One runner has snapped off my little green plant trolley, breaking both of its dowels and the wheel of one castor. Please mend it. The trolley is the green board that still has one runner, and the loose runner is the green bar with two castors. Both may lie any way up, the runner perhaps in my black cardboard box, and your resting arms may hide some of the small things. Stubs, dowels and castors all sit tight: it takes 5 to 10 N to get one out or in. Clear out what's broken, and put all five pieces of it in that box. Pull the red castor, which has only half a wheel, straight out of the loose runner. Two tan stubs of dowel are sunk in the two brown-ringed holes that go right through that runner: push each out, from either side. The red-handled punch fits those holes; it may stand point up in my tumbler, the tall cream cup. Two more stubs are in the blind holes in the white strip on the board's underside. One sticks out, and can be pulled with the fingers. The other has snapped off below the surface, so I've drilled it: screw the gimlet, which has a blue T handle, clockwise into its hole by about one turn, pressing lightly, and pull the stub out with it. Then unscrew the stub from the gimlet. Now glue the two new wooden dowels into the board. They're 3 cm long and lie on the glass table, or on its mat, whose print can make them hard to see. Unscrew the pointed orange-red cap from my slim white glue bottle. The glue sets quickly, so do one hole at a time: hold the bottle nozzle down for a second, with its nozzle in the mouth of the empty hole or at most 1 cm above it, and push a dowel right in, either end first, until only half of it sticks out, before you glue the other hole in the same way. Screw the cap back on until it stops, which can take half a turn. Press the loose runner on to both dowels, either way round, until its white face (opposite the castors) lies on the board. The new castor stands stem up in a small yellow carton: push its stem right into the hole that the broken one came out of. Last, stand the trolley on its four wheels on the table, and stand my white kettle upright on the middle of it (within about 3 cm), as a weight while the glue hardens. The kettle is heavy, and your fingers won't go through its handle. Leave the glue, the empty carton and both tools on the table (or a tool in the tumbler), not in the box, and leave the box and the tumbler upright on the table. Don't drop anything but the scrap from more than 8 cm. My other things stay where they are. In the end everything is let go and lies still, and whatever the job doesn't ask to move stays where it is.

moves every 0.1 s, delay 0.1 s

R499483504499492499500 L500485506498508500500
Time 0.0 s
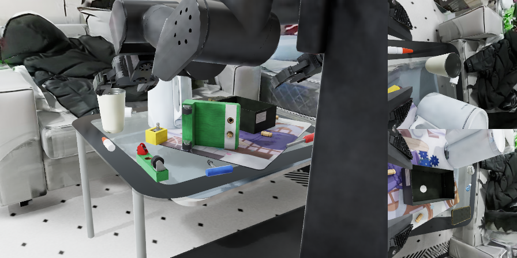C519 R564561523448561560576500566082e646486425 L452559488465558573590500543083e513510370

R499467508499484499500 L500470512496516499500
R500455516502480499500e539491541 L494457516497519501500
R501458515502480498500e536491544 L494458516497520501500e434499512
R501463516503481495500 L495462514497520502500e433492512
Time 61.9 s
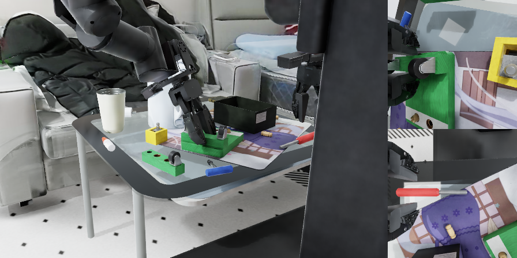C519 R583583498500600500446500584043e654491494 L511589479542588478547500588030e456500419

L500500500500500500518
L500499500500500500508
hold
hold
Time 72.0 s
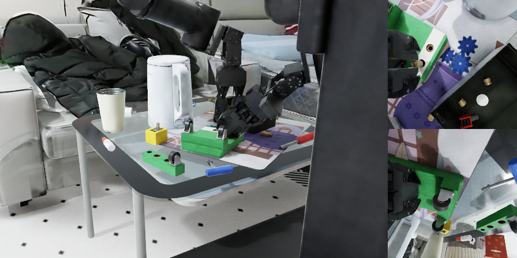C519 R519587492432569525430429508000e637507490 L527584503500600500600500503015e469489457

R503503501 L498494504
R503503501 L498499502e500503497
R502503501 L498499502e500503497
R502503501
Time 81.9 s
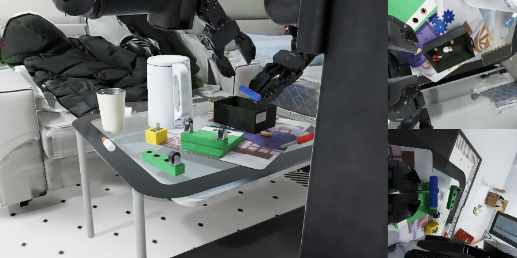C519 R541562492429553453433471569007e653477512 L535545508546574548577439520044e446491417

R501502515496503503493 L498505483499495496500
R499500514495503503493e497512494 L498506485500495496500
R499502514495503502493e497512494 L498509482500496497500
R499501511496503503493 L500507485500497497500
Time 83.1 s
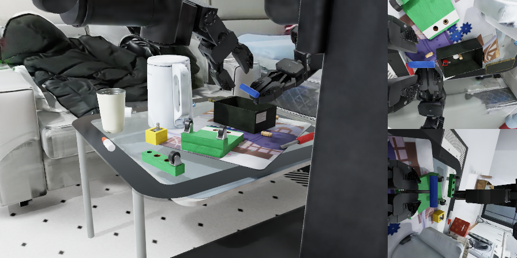C519 R543564504421541454442478578007e650484509 L533549494546570554568432529044e446490396

R497497501
R497497501
R497497501
R497497501
R498498500
R499498499
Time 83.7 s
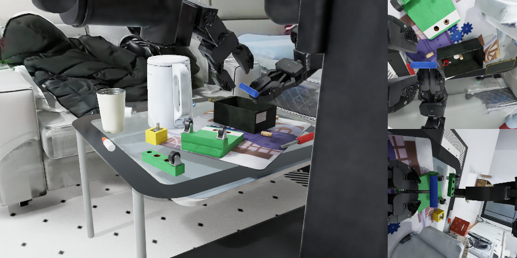C519 R543564504421541454442477578007e650484509 L533550494547570554567432529044e447491396

R499499500
hold
L507507505501499500500
L512513510502498500500
L514513509
L511511508501499500500
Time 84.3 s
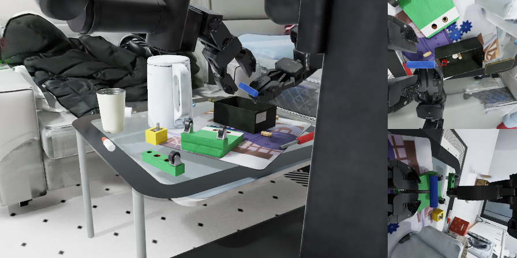C519 R542564504421540454442477578007e650484509 L536553496545569556567432529044e449494398

L508509508
L508508505501499500500
L506506505
L506505503
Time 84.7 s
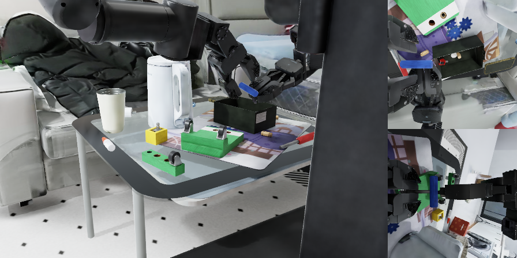C519 R542564504421540454442477578007e650484509 L539556499544568558567432529044e452497400

L504504504
L504504505
L504505505
L504503504
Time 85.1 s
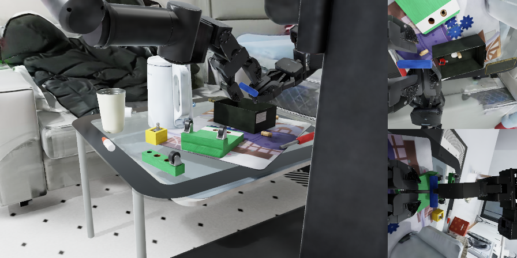C519 R542564504421540454442477578007e650484509 L540558500544568558567432529044e453499401

L502501502
hold
L500500501501500500460
L500500501501500500460
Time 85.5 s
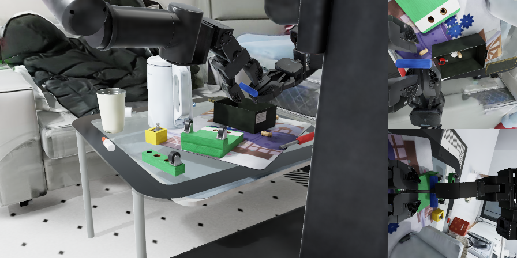C519 R542564504421540454442477578007e650484509 L541559501544568558567431529040e454500402

L500501500500500500464
L500500500500500500483
L501500500500500500483
L501500500500500500483
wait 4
R500500499500500500520
R500500499500500500520
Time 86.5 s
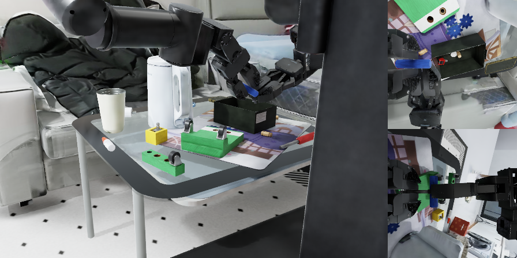C519 R542564504421541454442477578008e650484509 L541559501544568559567432529017e454500402

R500500499500500500517
R500500500500500500507
hold
hold
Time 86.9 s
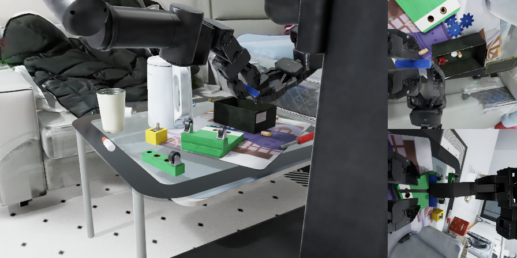C519 R542564504421540454442477578025e650484509 L541559501544568558567431529017e454500402

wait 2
R513495506502501500500 L492498507500505506490
R525489512503502500500 L485496514501510512490
R521492511503501499500 L487493516502507510490
R502501497508504500474 L487493516501508510490
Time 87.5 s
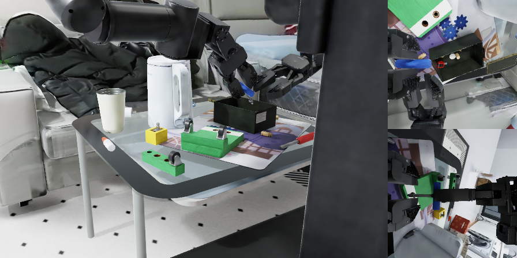C519 R548561507420542456444475579025e653480510 L538558503542572555575438523017e452498407

R490508487514507501474 L486494515500512513490
R487509480515507501482 L481491522501513515490
R485508480515508501500 L481491522501514514490
R484508480515508501500 L481492521500514514490
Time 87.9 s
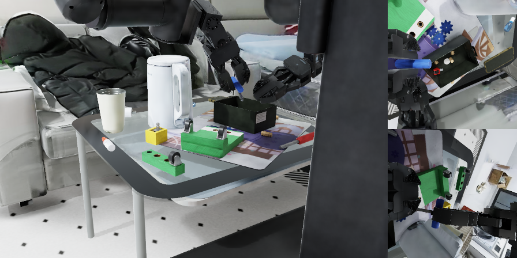C519 R543565503416548477453455576000e657477508 L531556510537581546589455507017e449493421

R485509478515508501500 L481494519500514514490
R484510478515508502500 L485495516499515513490
R484510476514508502500 L485497514499515513490e505485534
R485511478514508502500 L487499512499516513490e507486533
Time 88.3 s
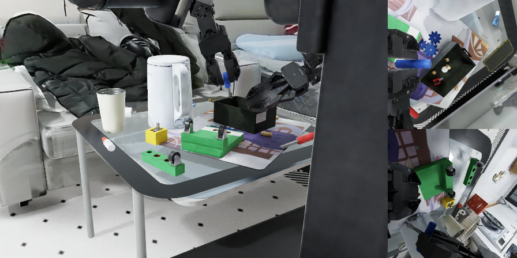C519 R538569497413549496462439569000e658480502 L525555514531587538595471491017e448486433

R485510478514508502500 L488501510498516513490
R485513479514509502500 L490503508498516512490
R483514479514509502500e487535456 L492505505498516511490
R481521485511507500500e481534461 L493508501497517511490
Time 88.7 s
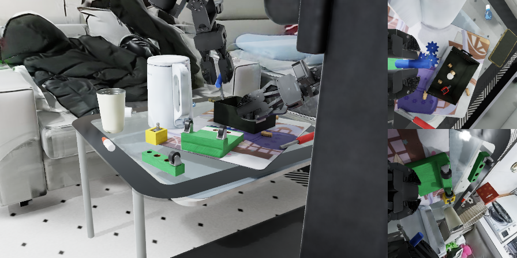C519 R531573490412544518473422557000e655492491 L520557517523593529594487469017e451480446

R478526493507505500500 L494509499496517511490
R484519501504502500500 L496511496496517510490
R492512503 L497512494496517510490
R496508503 L498515492495517509490
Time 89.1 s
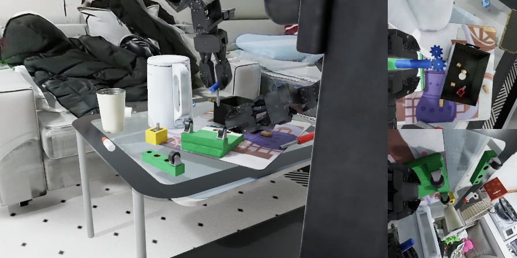C519 R523580487413541527477417551000e647503480 L518561516515597519585497447017e456475456

R494507501 L499516491495518509490
R497505500 L498509495497510506490
R498504501 L499507495497509504490
R497505501 L498509494496511505490e510484514
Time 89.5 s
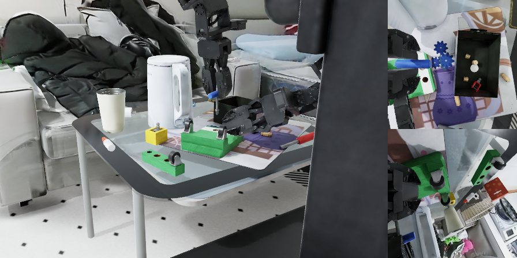C519 R521581488413540527477417550000e646504480 L518566512509599510573501432017e462472463

R496505501 L500510494497511505490e512483516
R498504500 L498505499499506504490
R499503500 L496505498499505503490
R499503500 L499505497498506502490
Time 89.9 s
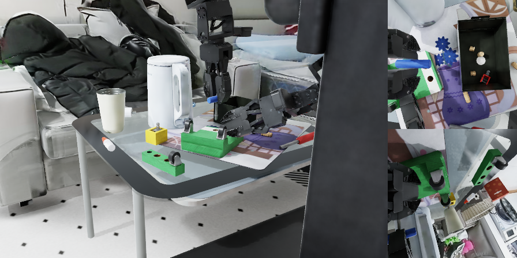C519 R520582489413541527477417550000e644505480 L518569511505600505564501424017e466468467

R498504500 L499506496497507503490
R498504500 L500506497497507503490
R498504500 L499506497498507503490
R499503499 L498504498499505502490
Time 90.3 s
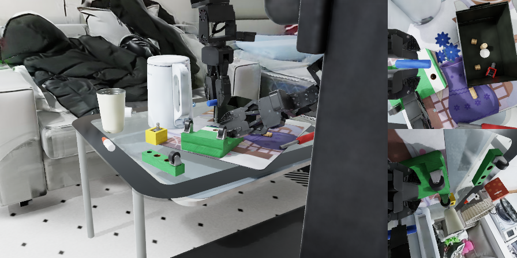C519 R519583489413540527477417550000e644506480 L518572509501600501556500417017e469467470

R500502499
R500502499
R500502499
hold
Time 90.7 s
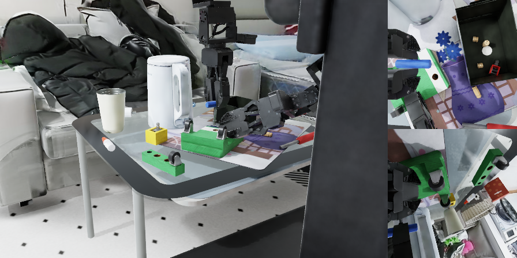C519 R519583489413541527477417551000e643506480 L517573508501600500555500416017e470466470

hold
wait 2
R500502500
R500503500
R500503500
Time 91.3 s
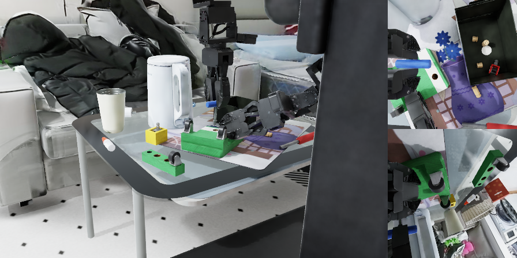C519 R519584489413541526476417551000e643506480 L518572509501600500554500416017e470466471

R500503500
R500503500
R500503500
R500503500500501500500
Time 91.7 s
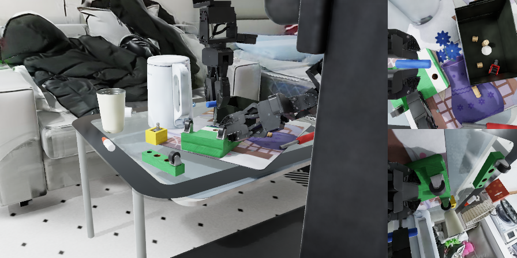C519 R519585489413541526476417551000e642506479 L518572508501600500554500416017e470466471

R501505500
R502506499
R500500500500500500500
hold
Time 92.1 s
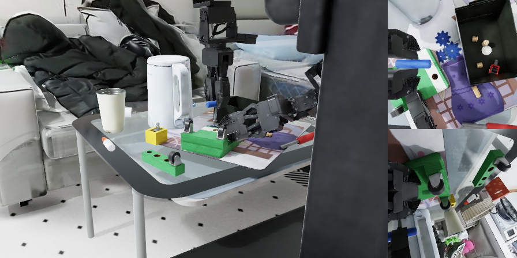C519 R518585489412540527478417551000e642507479 L518572509501600500554500416017e470466471

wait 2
R501501500
R501502500
R501503500
R501504500
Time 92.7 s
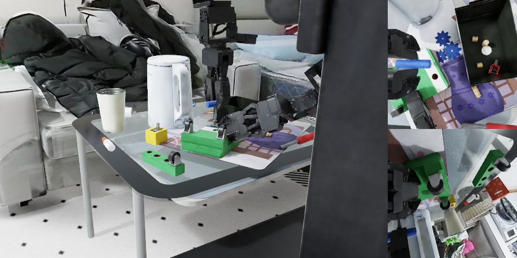C519 R518585488412540527478417551000e642507479 L518572509501600500554500416017e470466471

R501505500
R501506500
R501506500
R502506500
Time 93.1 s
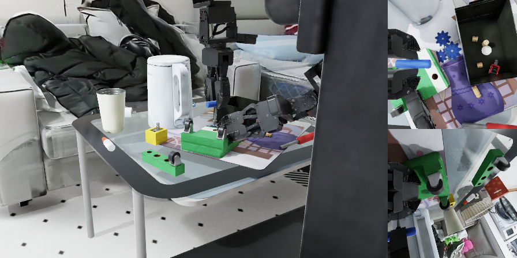C519 R518585488412539527479416550000e641507479 L518572509501600500554500416017e470466471

R503506500
R503506500
R503506500
R503506500
R503506500
R503506500
R503506500 L501503499499500499490
R503506500 L501506499
R503506500 L499507499499500498490
R503506500 L500508498499499497490
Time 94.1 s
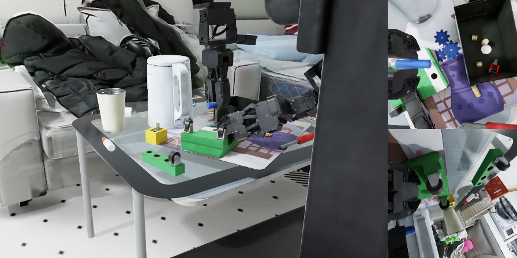C519 R518585489412539527479416550000e641507479 L518574508502600500554498416017e470466470

R503506500 L498508499
R503506500 L498507499
R503506500 L498506499
R503506500 L499506499
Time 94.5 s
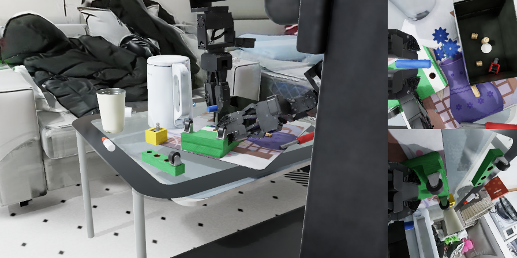C519 R518585489412539527479416550000e641507479 L518576508504600499554497416017e469467470

R503506500 L499506499
R503506500 L500506499
R503506500 L500505499
R503506500 L500504499
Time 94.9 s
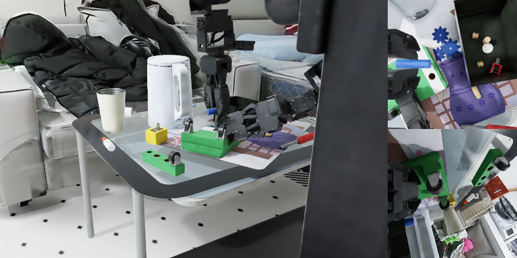C519 R518585489412539527479416550000e641507479 L518578508504600499555497416017e470468470

R503506500 L500504500e501508497
R503506500 L500500500
R503506500 L500500500
R503506500
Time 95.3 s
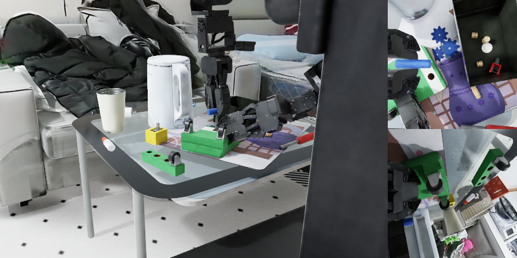C519 R518585489412539527479416550000e641507479 L518578508504600499554497416017e470469470

R503506500
R503506500
R503506500 L499501499500521500490
R503506500 L499503500500541500490
R503506500 L498502499501551502490
R503506500 L495502497500551502490e499479505
